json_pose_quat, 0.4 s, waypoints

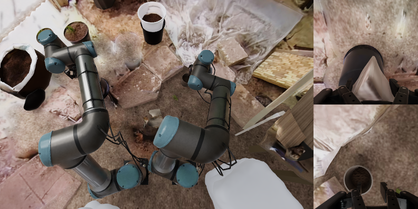R 574 -210 69, 5 11 -99, -100 6 -4, 43. L 571 430 180, -10 -19 -98, 68 -73 7, 77. Camera 80 -3 1160, 29 1 -96, -1 -100 -1
{"right": {"position": [0.574, -0.210, 0.069], "rotation": [0.058, -0.684, 0.727, 0.024], "gripper": 0.043}, "left": {"position": [0.571, 0.430, 0.180], "rotation": [0.068, 0.925, 0.364, -0.082], "gripper": 0.077}}

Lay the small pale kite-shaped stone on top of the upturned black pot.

{"right": {"gripper": 0.044}, "left": {"position": [0.564, 0.433, 0.178], "rotation": [0.068, 0.926, 0.363, -0.079], "gripper": 0.037}}
